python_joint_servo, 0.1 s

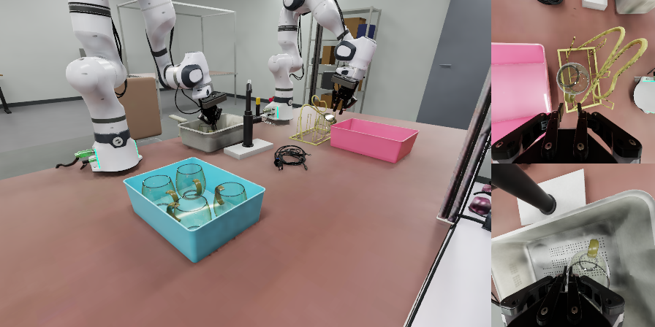R joints 45 4 37 -157 -20 173 109, 27 -70 88, 2 23 -97, -11 -97 -23, 7. L joints -5 0 -1 -142 -8 127 95, 402 469 150, -24 -9 -97, -97 9 24, 30. Camera 990 -823 429, -64 65 -40, 71 70 1
right.servo_j([0.793, 0.067, 0.639, -2.734, -0.348, 3.022, 1.900])
right.gripper.move(0.007)
left.servo_j([-0.092, -0.003, -0.016, -2.471, -0.136, 2.223, 1.650])
left.gripper.move(0.030)

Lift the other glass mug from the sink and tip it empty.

right.servo_j([0.795, 0.066, 0.637, -2.738, -0.353, 3.026, 1.905])
right.gripper.move(0.000)
left.servo_j([-0.092, 0.002, -0.016, -2.468, -0.137, 2.232, 1.654])
